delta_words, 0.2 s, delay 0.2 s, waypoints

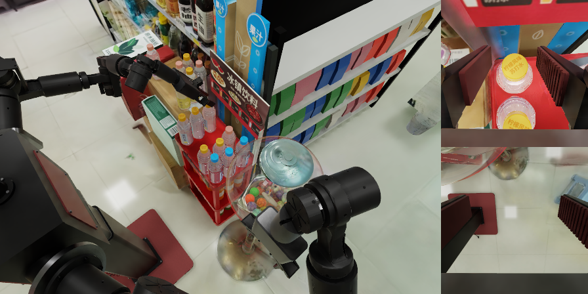R 102 686 106, -1 100 2, 64 2 -77, 86. L -58 826 720, 48 83 29, 51 0 -86, 49. Camera 1038, -1 86 51, 100 1 0

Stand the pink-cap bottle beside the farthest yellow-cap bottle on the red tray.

L right 31 up 44 near 58 tipaway 0 open 1
